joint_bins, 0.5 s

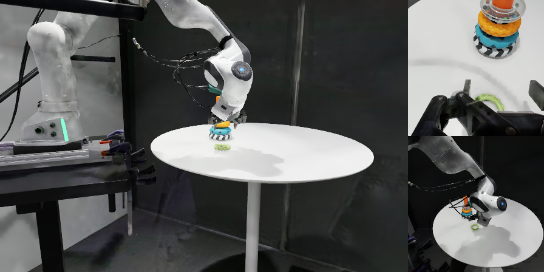R joints -11 40 -8 -106 63 117 38, 602 -33 85, 13 72 -68, 98 -17 1, 81. Camera 119 -1203 345, 31 92 -23, 95 -32 0

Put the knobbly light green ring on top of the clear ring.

124 131 125 128 127 129 123 237
